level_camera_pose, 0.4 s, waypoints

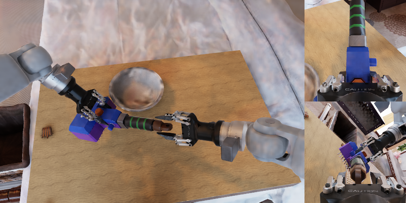R 20 655 324, -86 39 32, -11 -77 63, 51. L -143 733 386, 65 71 -26, -37 0 -93, 42. Camera 977, 0 85 53, 100 0 0
R505664331414539532489423563051 L464683347565571474463500407042

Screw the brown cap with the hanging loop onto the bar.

R505664331413539531457410491052 L464683347565572474463500407028
